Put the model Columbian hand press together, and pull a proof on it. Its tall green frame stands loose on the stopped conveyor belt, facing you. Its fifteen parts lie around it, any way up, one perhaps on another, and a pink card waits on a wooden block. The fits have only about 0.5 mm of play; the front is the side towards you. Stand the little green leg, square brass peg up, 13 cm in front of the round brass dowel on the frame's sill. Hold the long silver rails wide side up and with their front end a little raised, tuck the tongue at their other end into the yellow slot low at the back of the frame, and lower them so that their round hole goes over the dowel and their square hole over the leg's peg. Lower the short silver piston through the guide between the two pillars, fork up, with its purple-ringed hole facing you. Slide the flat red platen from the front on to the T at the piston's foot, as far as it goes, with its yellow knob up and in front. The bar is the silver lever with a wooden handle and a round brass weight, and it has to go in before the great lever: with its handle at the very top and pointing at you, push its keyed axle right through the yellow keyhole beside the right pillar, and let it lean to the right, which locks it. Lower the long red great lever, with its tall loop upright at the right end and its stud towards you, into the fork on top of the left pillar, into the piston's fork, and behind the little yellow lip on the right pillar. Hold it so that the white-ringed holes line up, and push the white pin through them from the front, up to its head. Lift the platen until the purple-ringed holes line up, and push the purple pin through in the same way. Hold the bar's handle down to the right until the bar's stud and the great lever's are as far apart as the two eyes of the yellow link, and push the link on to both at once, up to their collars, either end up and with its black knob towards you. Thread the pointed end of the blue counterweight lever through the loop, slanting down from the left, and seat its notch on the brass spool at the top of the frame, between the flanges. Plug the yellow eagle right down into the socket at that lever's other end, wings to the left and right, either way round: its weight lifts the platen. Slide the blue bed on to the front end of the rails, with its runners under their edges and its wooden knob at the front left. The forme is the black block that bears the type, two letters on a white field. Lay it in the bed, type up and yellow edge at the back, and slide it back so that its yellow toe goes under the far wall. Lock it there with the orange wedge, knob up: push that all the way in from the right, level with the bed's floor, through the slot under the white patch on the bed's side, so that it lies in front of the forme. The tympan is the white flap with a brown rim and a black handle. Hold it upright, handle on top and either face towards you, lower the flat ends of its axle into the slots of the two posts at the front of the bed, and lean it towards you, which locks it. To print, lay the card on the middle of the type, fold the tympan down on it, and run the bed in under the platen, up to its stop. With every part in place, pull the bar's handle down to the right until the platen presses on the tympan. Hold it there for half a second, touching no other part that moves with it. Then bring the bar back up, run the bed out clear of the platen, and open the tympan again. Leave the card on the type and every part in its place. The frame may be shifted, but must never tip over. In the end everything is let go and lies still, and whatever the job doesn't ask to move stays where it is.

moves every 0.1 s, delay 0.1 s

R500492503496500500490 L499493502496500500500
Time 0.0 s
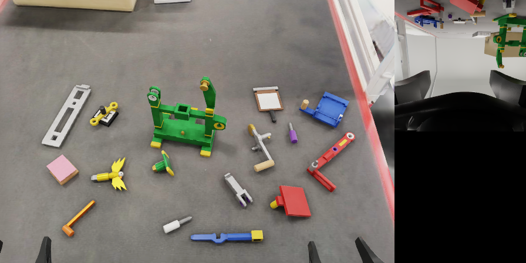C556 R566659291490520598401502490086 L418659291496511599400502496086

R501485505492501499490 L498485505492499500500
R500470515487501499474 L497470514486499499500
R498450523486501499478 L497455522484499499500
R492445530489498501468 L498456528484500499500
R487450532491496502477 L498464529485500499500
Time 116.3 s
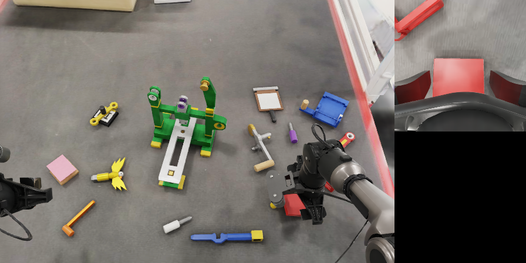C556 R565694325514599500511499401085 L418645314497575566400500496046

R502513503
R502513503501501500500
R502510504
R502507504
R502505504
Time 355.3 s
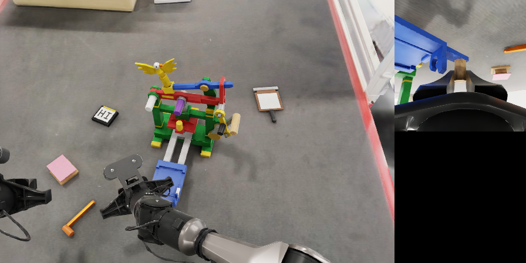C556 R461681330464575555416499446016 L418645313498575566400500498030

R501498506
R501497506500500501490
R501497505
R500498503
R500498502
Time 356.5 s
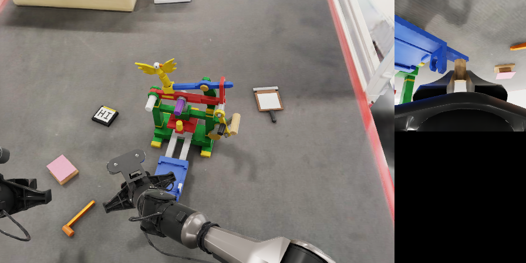C556 R462681332464575555416499446016 L418645313498575566400500498030

hold
R503507498498501499514 L502492510500502501500
R507515497497502497510 L504485521500504502500
R507514497497502497516 L506482533500506502510
R506513497497502497508 L508484538499507502510
R506514496497502497500 L510488537498508501500
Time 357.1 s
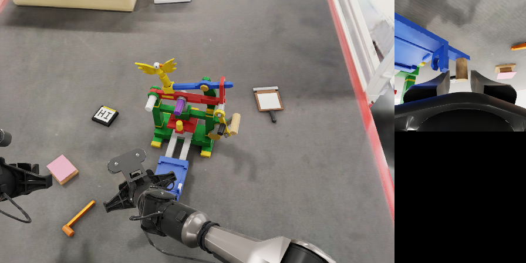C556 R462681333464575555416499446031 L418641321499574567400499500038

R506514496497502497500 L511491537498508501506
R505513497498502498500 L511492538498509501506
R505513496498501498500 L511492535499508501500
R508504489498501498500 L512493535499509500507
R509494482 L513493536499509500506
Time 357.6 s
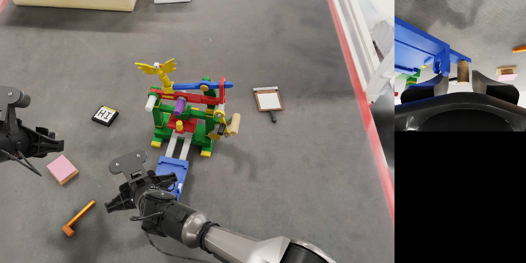C556 R463682332465576555415499447033 L421640339505576564401497510047

R510489479498501498500 L512493533500508500500
R516487485498503498500 L512495533500508500506
R520486491498504499500 L513496534501509500506
R521487496498503499500 L513495530501508500500
R527486506499504499500 L513496529501508500507
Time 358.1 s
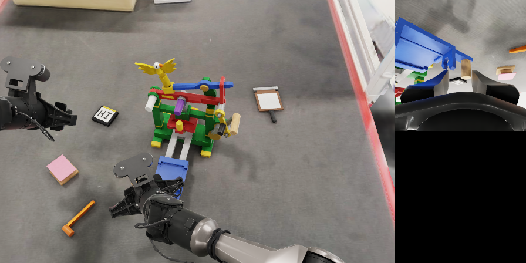C556 R469677327468578554414500450033 L424644358511578561402497521057

R533483514500505499500 L513496530502509500506
R533484516500506499500 L513494527502508500500
R535485516500506499500 L513498526502508500506
R535486514500505499500 L513500526502508500506
R536487513500505499500 L514501526502509500500
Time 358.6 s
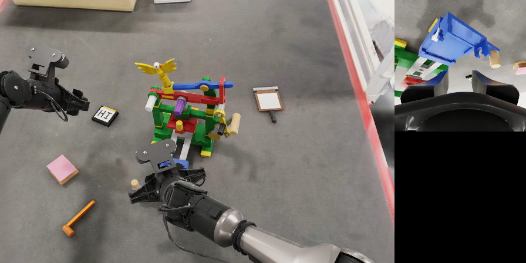C556 R481671333473578556410500456033 L427651371515579559404496529067

R538487512500506499500 L513500520502508499506
R539487512499506498500 L512497514502507499506
R537489510499505498500 L512493510502505499500
R538490509499505499500 L511490509502505499500
R539490507499505499500 L511490510502505499500
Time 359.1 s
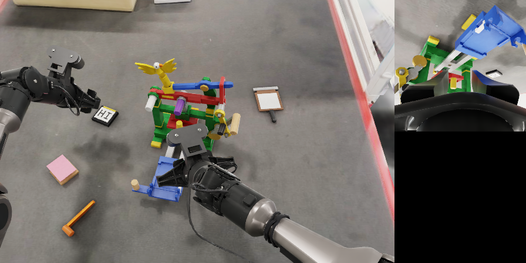C556 R497665338479579557407501464033 L428663382518581555407497536074

R537491506499505499500 L511489509503505499500
R538492505498505499500 L510492507502505498506
R539493503498505499500 L509494507502505498506
R537494502498505499500 L508493506502504498500
R537495500498505499500 L506493507502504498500
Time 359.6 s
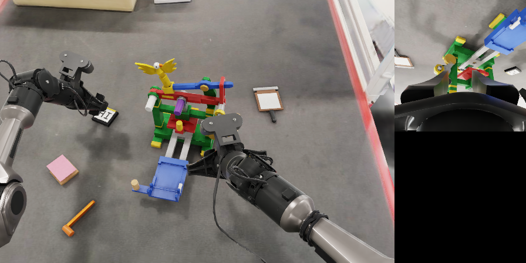C556 R514660339485580558404501473033 L430674387520583551408498540079

R538495499498505499500 L504492508503504498500
R537496498498505500500 L504490508503503498500
R537497496498505500500 L504480504504502498500
R537498495498505500500 L504469501505501498500
R535499494497505500500 L505461499506501498500
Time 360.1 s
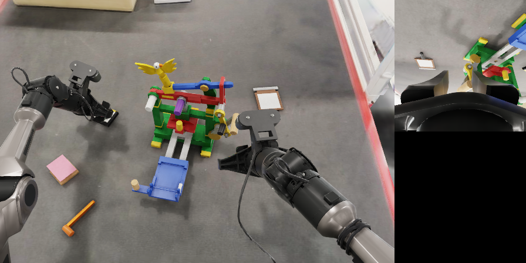C556 R531655338490581558402501481033 L430685390522586547410500543079

R536499492497505500500 L505458499506501498500
R536500490497505500500 L505459499506501498500
R534502490497504501500 L505460499506501498500
R533501488497504501500 L504465497505501498500
R532500485498504501500 L503472498504501499500
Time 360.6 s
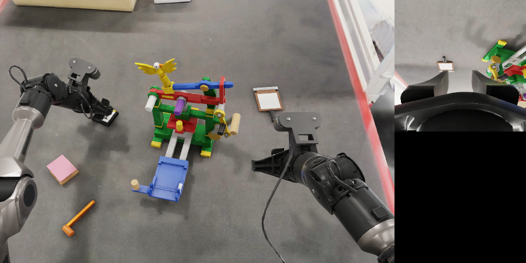C556 R549651332494582557400500490033 L431680391523583550410499543079

R532500484498504501500 L502484498
R531499482499504501500 L501495499
R530499480499504501500
R527499481499504501500 L500502499
R519502487499503501500
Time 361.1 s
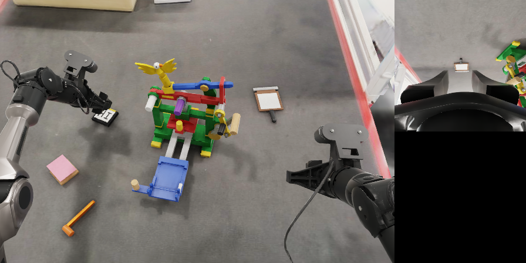C556 R562647323498581558400499497033 L431675391524582552410499544079

R514503490500502501500
R511504492500502501500
R510505494
R508506497499501502500
R505507499
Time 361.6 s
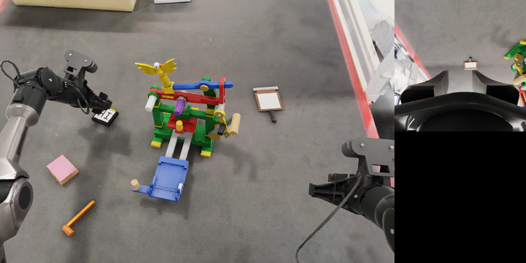C556 R570644315501579561400500502033 L431675391524582551410499544079

R503507501499501502500
R502507502
R502507503
R502508503499500502500
R501508504
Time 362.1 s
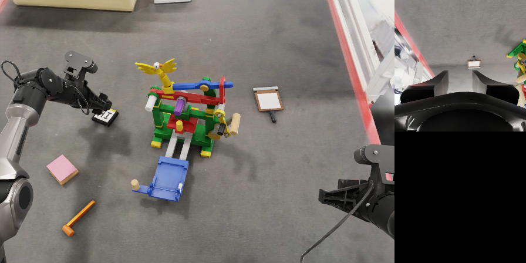C556 R573642312502578562400500503033 L431676390524583551410499544079

R499509506
R497508508
R496509509498500502500
R496510509497500502500
R496510510497500502500
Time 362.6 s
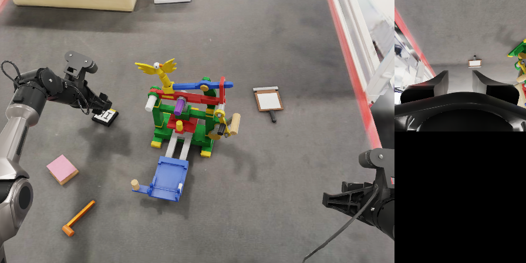C556 R574642311502578563400500503033 L431676390524583551410499544079

R496510510498500502500
R496509509498500502500
R497506508
R497503505
R498500503
hold
